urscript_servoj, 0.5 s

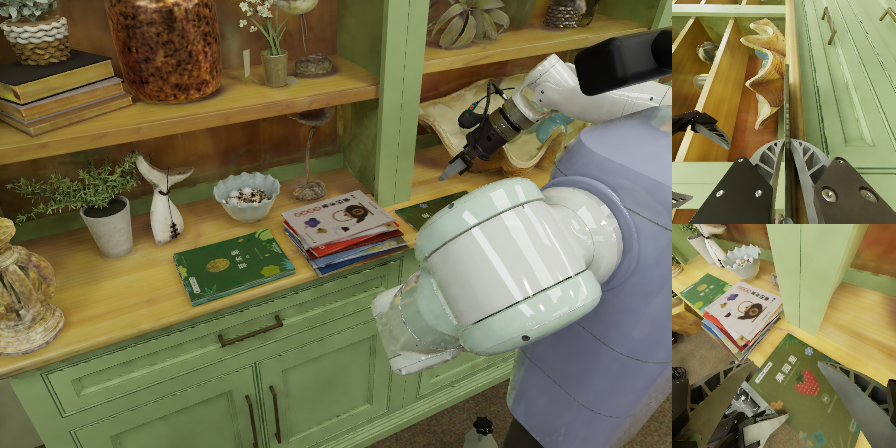R joints -31 -23 29 -89 67 52 25, 550 -245 140, 46 45 -76, 56 -81 -15, 78. L joints 57 -98 7 -50 27 33 35, 472 -271 5, 81 -58 -1, -1 0 -100, 6. Camera -216 481 677, 72 -41 -56, -49 -87 0
servoj([-0.5442, -0.3961, 0.5021, -1.5457, 1.1703, 0.9143, 0.4347]) # right
rq_move(0) # right
servoj([1.0000, -1.7027, 0.1182, -0.8746, 0.4753, 0.5723, 0.6148]) # left
rq_move(236) # left

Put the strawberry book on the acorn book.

servoj([0.9849, -1.6801, 0.1205, -0.9255, 0.4776, 0.5948, 0.5989]) # left
rq_move(255) # left
